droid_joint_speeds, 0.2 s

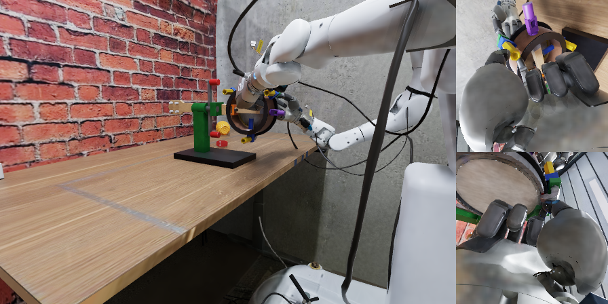R joints -72 -18 -18 -87 25 57 29, 375 -41 250, -5 97 22, -99 -2 -15, 0, tips -52 -162 219, -56 -166 222, -30 -140 134, -6 -137 139, 10 -146 127. L joints 93 59 -10 -142 -36 14 -4, 364 62 251, -17 -95 -26, 88 -2 -48, 15, tips -56 158 215, -55 182 216, -28 153 120, -7 157 116, 12 161 110. Camera 28 820 242, 52 -83 -22, -85 -53 0

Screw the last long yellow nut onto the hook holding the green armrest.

[0.00, 0.00, 0.00, 0.00, 0.00, 0.00, 0.00, 1.00, 0.000, 0.000, 0.000, 0.000, 0.000, 0.000, 0.000, 0.000, 0.000, 0.000, 0.000, 0.000, 0.000, 0.000, 0.000, -0.01, 0.01, 0.00, -0.02, -0.02, 0.03, 0.01, 1.00, 0.000, 0.000, 0.000, 0.000, 0.000, 0.000, 0.000, 0.000, 0.000, 0.000, 0.000, 0.000, 0.000, 0.000, 0.000]
